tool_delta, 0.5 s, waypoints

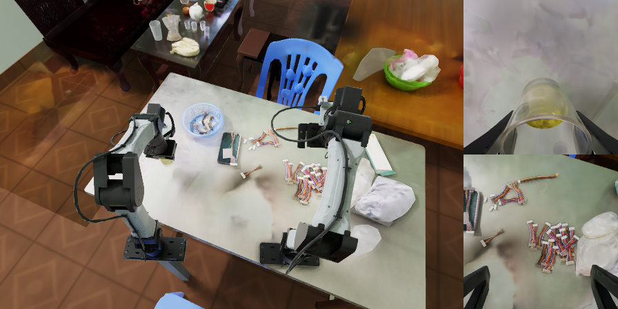R 262 645 448, 3 87 49, 100 -1 -6, 97. L -245 867 516, 3 99 11, 99 -1 -13, 54. Camera 956, 1 85 52, 100 -1 0

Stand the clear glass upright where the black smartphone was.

R500500500500500500501 L446600496502501498494
